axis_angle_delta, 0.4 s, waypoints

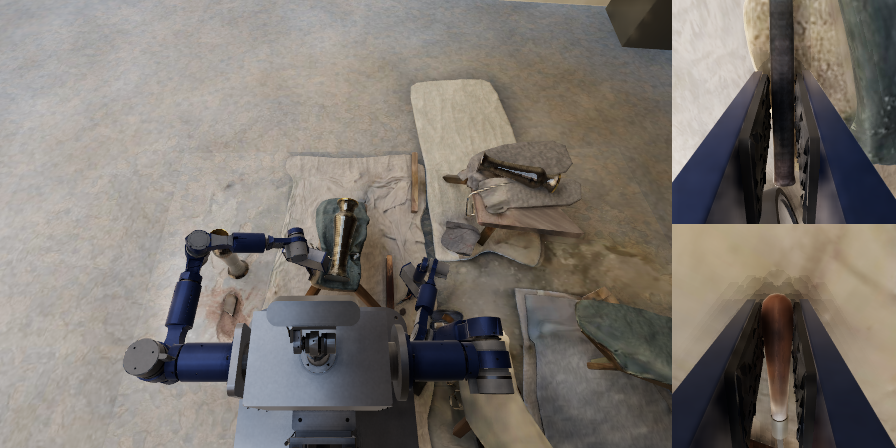R 366 -350 23, -6 0 -100, -87 -49 6, 11. L 393 64 249, 0 -10 -99, -34 -93 10, 9. Camera -120 -44 1502, 50 1 -87, 0 -100 -1

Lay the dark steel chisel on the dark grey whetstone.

right position: 0.3 0.2 2.6; rotation: 0.26 -0.01 -0.97 0.5; gripper: 0.0
left position: 0.0 0.5 1.7; rotation: -0.82 -0.12 0.56 0.4; gripper: 0.0
